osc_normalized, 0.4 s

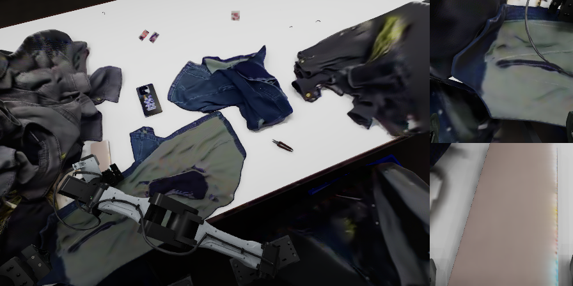R 471 270 14, 75 9 -65, 13 -99 1, 97. L 189 378 250, 39 13 -91, 35 -94 1, 98. Camera 77 -30 826, 40 -15 -90, -35 -94 0

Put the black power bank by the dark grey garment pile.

[0.000, -0.002, 0.011, 0.005, 0.001, 0.003, -1.00, 0.000, 0.000, 0.000, 0.000, 0.000, 0.000, -1.00]
